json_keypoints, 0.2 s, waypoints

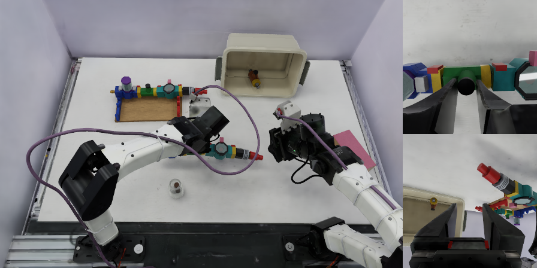R 270 -190 153, 67 37 -64, -49 87 -1, 42. L 291 53 120, 62 1 -79, -1 -100 -2, 21. Camera -184 49 954, 52 -1 -85, -1 -100 1
{"right": {"points": [189.3, -234.6, 229.2, 285.3, -216.6, 152.9, 254.9, -162.8, 152.4]}, "left": {"points": [217.6, 51.8, 214.6, 291.3, 32.7, 119.6, 291.5, 73.5, 120.3]}}

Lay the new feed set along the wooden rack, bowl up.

{"right": {"points": [189.3, -234.6, 229.1, 285.5, -216.8, 153.0, 254.9, -162.6, 152.4]}, "left": {"points": [218.9, 51.8, 221.4, 295.1, 42.1, 128.7, 295.1, 62.1, 128.7]}}
